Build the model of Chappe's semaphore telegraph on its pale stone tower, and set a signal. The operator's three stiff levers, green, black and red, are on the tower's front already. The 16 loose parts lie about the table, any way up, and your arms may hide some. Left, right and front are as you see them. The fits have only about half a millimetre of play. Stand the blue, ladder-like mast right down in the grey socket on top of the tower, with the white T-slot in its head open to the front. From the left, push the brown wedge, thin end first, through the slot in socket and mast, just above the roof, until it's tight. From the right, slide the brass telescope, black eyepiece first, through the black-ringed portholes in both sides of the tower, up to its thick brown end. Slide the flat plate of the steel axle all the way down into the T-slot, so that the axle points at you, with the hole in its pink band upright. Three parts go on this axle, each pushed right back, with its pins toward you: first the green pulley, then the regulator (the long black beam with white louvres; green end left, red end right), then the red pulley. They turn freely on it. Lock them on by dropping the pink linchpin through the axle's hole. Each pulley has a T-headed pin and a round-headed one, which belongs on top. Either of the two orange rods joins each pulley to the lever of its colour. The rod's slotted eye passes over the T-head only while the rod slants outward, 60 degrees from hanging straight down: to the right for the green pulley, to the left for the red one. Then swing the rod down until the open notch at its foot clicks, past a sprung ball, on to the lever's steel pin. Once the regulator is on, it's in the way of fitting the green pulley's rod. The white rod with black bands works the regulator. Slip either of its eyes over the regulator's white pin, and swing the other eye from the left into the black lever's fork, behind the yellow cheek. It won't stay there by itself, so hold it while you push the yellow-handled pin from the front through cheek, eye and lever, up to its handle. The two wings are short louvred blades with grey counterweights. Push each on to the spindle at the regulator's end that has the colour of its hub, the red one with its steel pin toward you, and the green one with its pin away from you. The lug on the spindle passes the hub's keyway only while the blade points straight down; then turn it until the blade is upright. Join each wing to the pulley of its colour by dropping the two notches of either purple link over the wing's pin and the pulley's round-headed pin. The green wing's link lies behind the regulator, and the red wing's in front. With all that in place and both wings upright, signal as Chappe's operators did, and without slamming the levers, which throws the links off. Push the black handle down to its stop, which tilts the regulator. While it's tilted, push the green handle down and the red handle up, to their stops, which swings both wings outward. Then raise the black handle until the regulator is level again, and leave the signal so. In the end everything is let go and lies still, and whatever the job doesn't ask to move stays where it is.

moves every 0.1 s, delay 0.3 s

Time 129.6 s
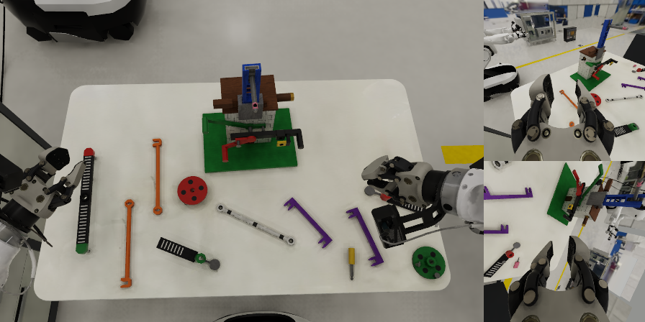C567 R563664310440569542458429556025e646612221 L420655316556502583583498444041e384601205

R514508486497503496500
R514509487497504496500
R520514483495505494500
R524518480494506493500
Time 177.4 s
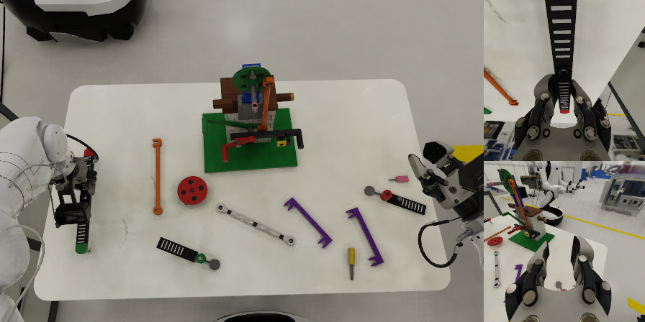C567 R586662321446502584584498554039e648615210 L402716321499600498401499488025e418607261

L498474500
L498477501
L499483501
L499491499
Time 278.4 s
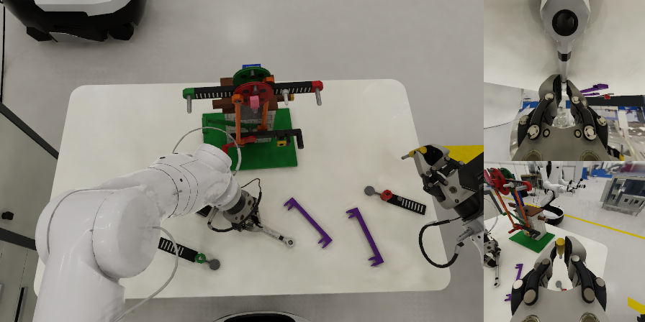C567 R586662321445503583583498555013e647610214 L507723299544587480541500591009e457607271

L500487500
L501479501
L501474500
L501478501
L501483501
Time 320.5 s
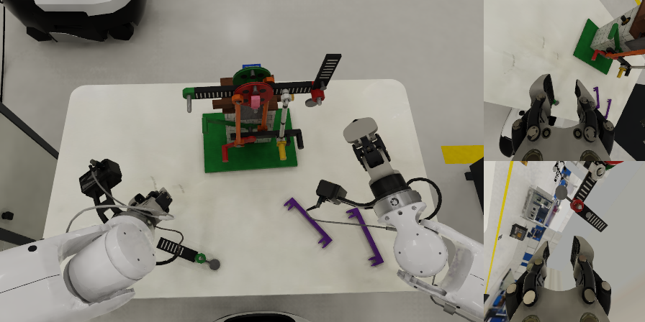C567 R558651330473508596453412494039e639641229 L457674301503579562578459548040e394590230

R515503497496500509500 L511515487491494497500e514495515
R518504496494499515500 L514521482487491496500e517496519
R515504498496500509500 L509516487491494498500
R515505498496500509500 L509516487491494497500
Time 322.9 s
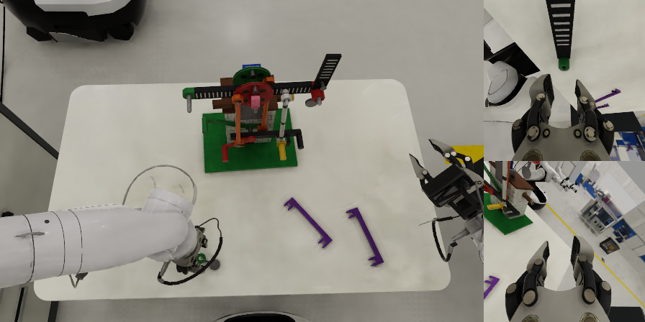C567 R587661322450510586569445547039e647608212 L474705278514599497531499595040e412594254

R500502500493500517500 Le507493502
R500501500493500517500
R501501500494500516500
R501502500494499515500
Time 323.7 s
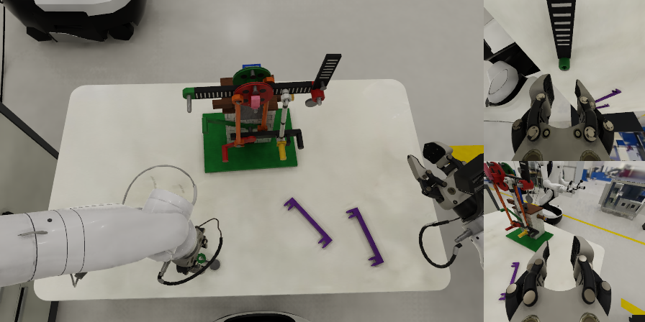C567 R585663321445503583583493555039e648612212 L474705278513599497531499595040e414592254

R502501501
hold
hold
hold
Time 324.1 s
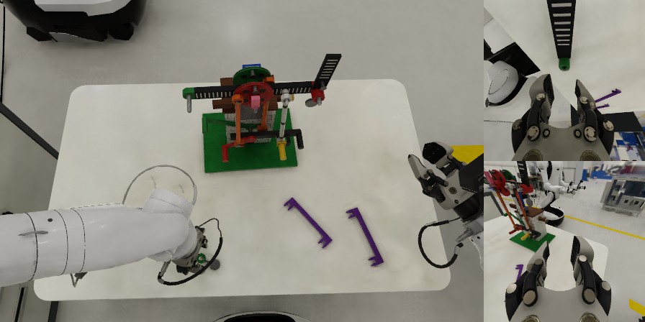C567 R586663321445502583583498555039e648612212 L474705278514599497531499595040e414592255

hold
L500509500
L501518500
L500524499
L500525498
L500520499e513505509
L500515498e514499508
L498507501500500501461
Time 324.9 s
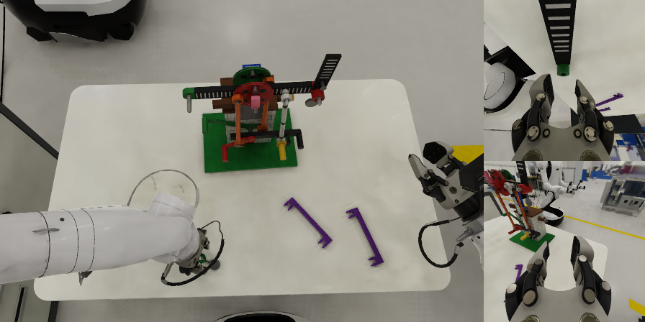C567 R586663321445502583583498555039e648613212 L475712278514599497531499595040e416595257

L498502501500499500461
L499500501500499500473
L499500500500500500478
L499501500500500500478
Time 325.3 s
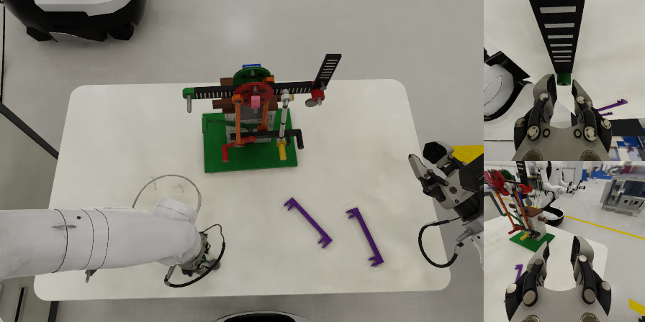C567 R586663321445502584583498555039e648613212 L475716277514599497531499595026e420596260

L499501500500500500478
L499494500
L500487500
L500479500
L501474500e499479491
L501477501e500482493
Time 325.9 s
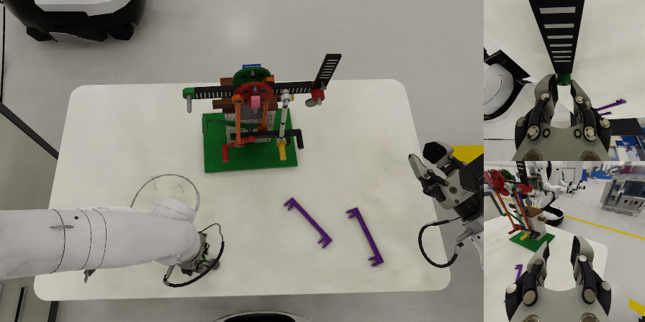C567 R586663321445502584583498555039e648613212 L475715278514599496530499595023e419595259

L501483501
L500492500
L500497500
hold
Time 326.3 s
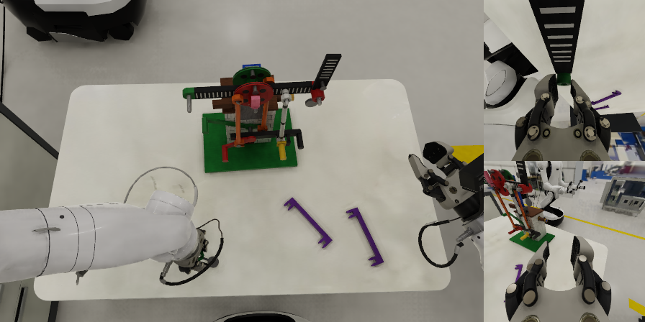C567 R586663321445502584583498555039e648613212 L475707278514599497530499595023e418589256

hold
L500497500502498498490
L500495501504497495490
L498489502506494491490
L497484503508492488490
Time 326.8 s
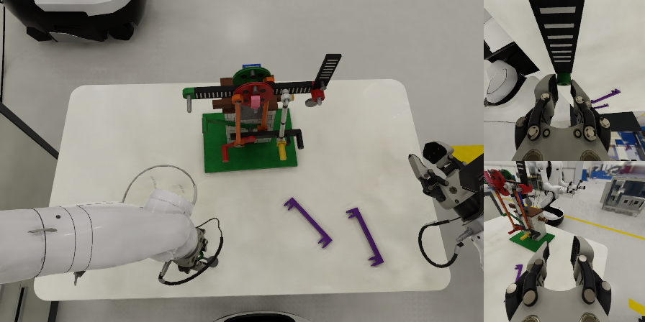C567 R586663321445502584583498555039e648613212 L475705278515599497529498596023e417588255

L494479504510491487490
L492476505510490487490
L491473507509490486490
L491471508510490486490
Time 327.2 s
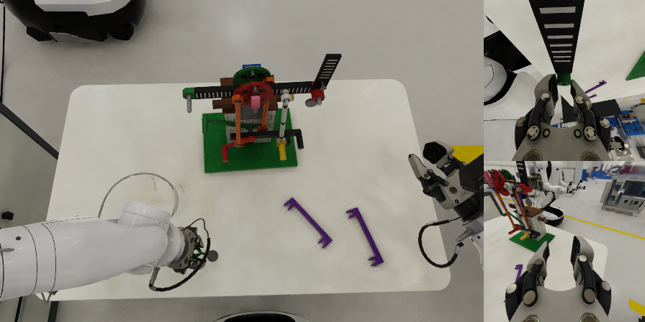C567 R586663321445502584583498555039e648613212 L474700279527596510519485597023e407588246

L490469511510490486490
L491468511510491486490
L490467514511490486490
L491467514510490486490e479567437
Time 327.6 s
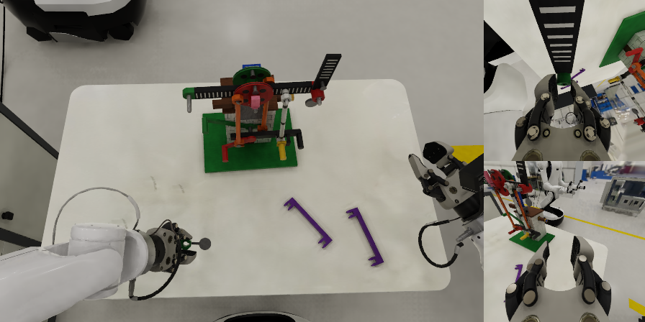C567 R586663321445502584583498555039e648613212 L469690282542586528501469595023e392594226

L492467515510490486490
L493465518512490485490
L495465519512490485490e514568462
L494468519511490486490e515548473
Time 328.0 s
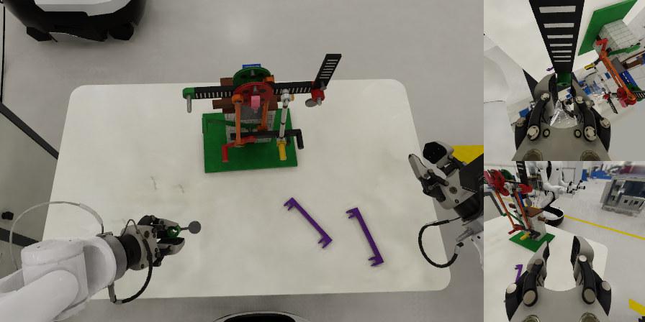C567 R586663321445502584583498555039e648613212 L465678286551573546481457589023e383613203

L496470519511490487490
L497472519511490486490
L499475517510491486490
L500477518510491486490
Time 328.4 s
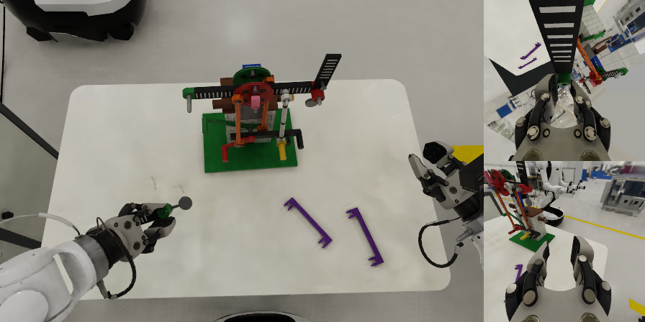C567 R586663321445502584583498555039e648613212 L462666293556553564460450577023e387639188

L503480518510490487490
L505483518509490487490
L508484517510492486490
L508485518510492486490
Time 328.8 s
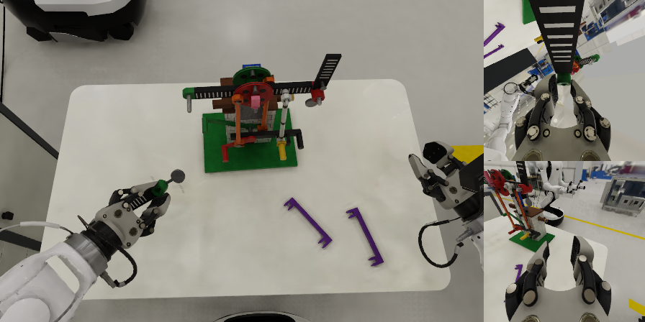C567 R586663321445502584583498555039e648613212 L461656301554530579440448561023e392648184

L508490519509491486490
L511491518510491486490e528536509
L512494517510491486490e533537510
L512495518510490486490
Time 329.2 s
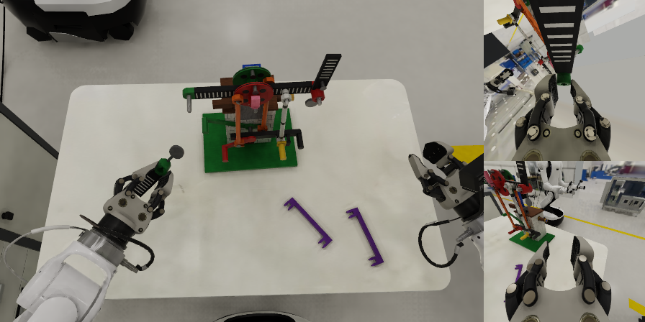C567 R586663321445502584583498555039e648613212 L464650309546508589423454544023e398657186

L513498518509491487490
L514499517509491487490
L512500516510491486490
L512502515509492487490
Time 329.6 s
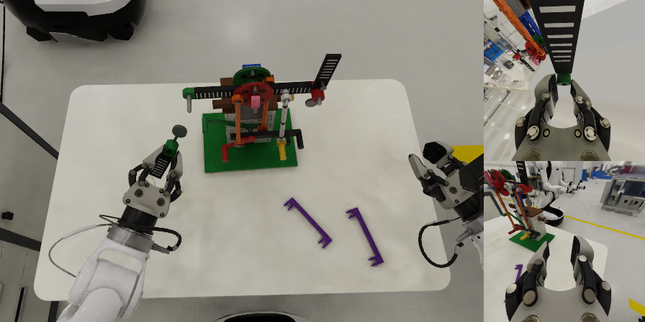C567 R586663321445502584583498555039e648613212 L468647316532486594410464525023e411671191

L508504510505495492490
L506503508505495493490
L504501509506494492490
L506503509505495492490
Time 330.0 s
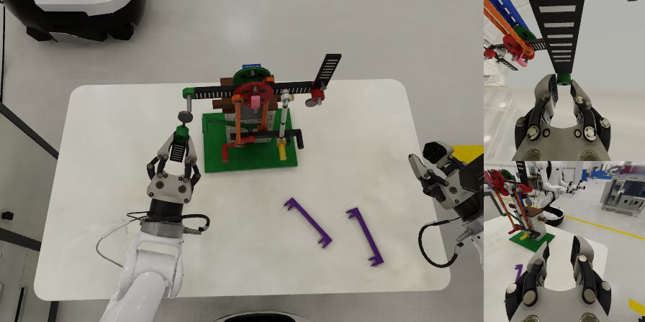C567 R586663321445502584583498555039e648613212 L472647322517469594403478510023e426681196

L503502506503496496490
L503502505503496496490
L502501506505495494490
L503502507506495493490
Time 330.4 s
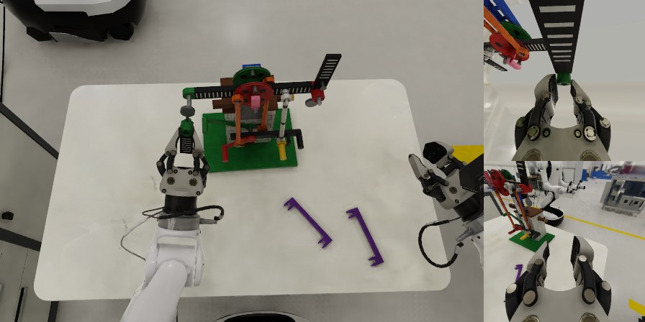C567 R586663321445502584583498555039e648613212 L474647325506461592401488502023e435684199

L502502505503497496490
L501502504502498497490
L499501504503497496490
L500501503502498497490
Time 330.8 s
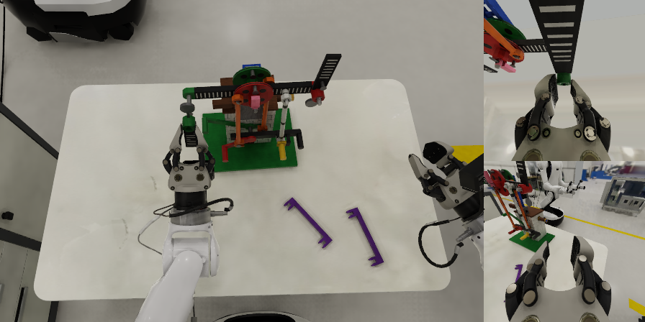C567 R586663321445502584583498555039e648613212 L475647328497454589400496495023e442686202

hold
hold
hold
hold
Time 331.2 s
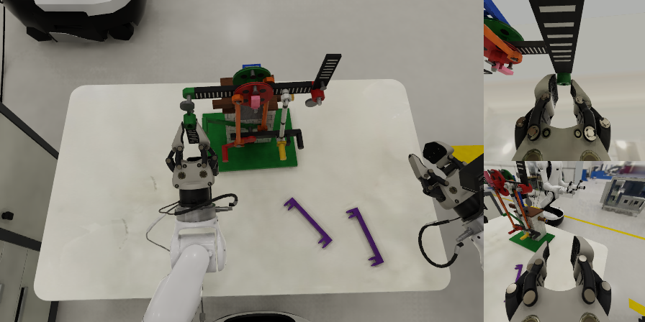C567 R586663321445502584583498555039e648613212 L475647329493452587400500492023e446686204

L500501503
L499501506499500500490
L499500506
L499500504
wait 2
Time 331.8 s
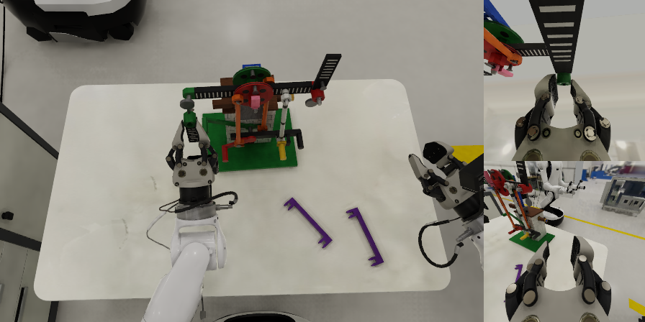C567 R586663321445502584583498555039e648613212 L475647330493452588400500492023e446686205

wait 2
L500500502
L500500504
L499500506500501500490
L499500506
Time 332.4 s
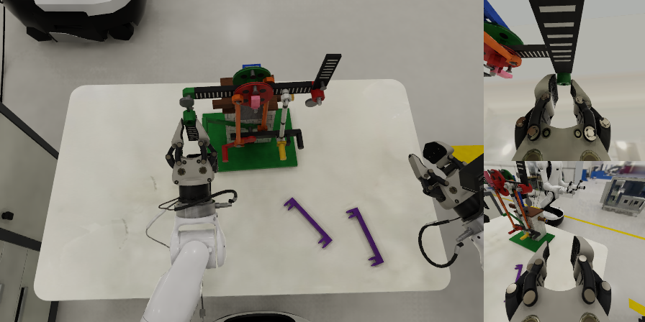C567 R586663321445502584583498555039e648613212 L475647331493453588400500492023e446686206

L499500505500501500490
L499500505
L499499505500502500490
L500499505
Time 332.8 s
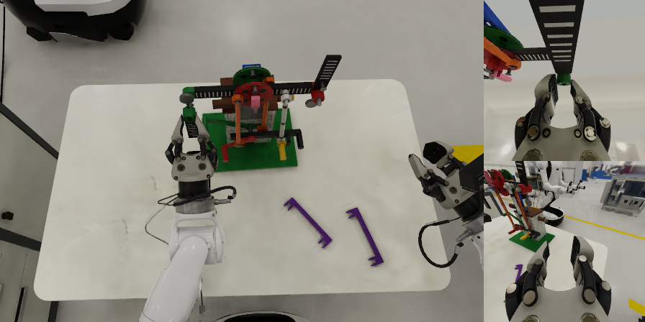C567 R586663321445502584583498555039e648613212 L475648333494453588400500493023e446686207

L499499505
L499500505501501501490
L499500503
hold
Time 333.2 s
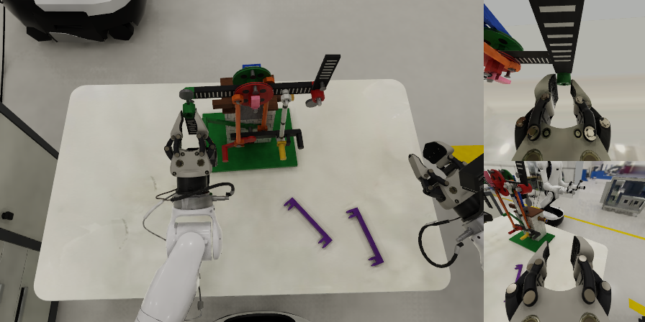C567 R586663321445502584583498555039e648613212 L475648335495453588400501495023e446686209

hold
hold
L500500504
L500500508
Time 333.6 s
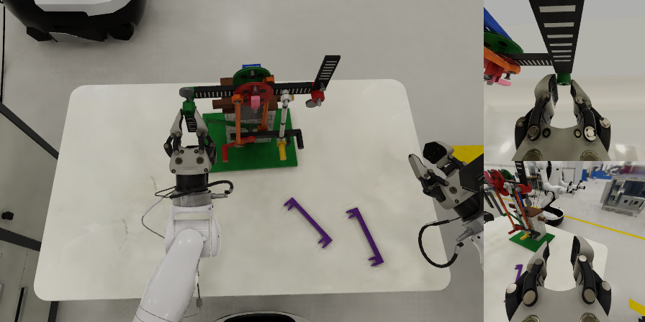C567 R586663321445502584583498555039e648613212 L474648336496453588400500496023e445685210

L500500507
L500499506
L500500507
L500499507
L499500506
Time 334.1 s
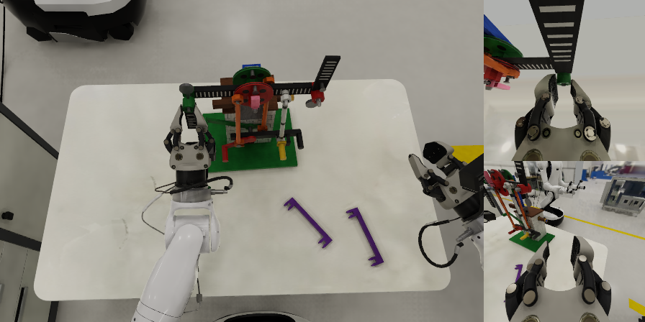C567 R586663321445502584583498555039e648613212 L474648338497453588400500496023e446685212

L499501506
L499501503
hold
hold
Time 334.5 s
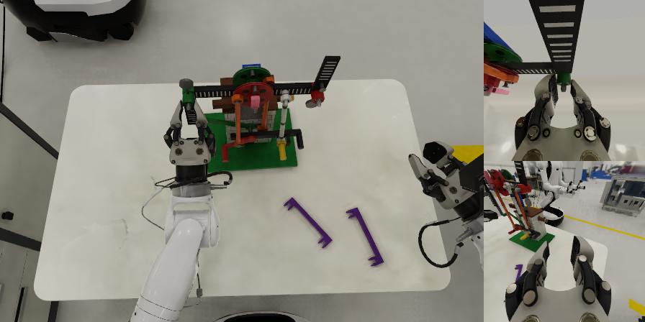C567 R586663321445502584583498555039e648613212 L474648341497452588400500496023e446685214

hold
L500500500500500503490
L501500500500500507490
L501500500501501511490
L502499500502501512490
